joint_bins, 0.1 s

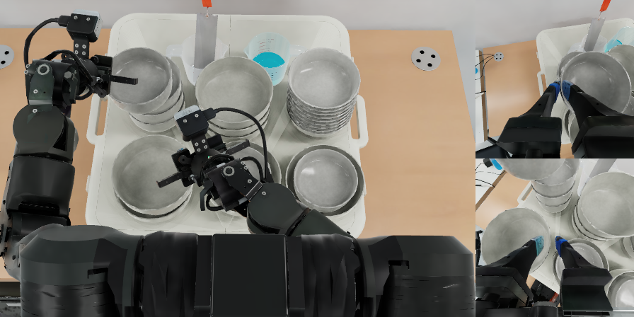R joints 19 0 -54 75 16 -22 -39, 313 96 127, 60 38 -70, 50 -87 -4, 19. L joints -31 -31 12 71 -35 -10 57, 431 244 201, 63 -12 -77, -17 -99 2, 4. Camera -95 11 981, 42 0 -91, 1 -100 1

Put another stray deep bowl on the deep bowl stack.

128 127 128 118 129 130 137 55 119 134 133 109 135 126 117 0
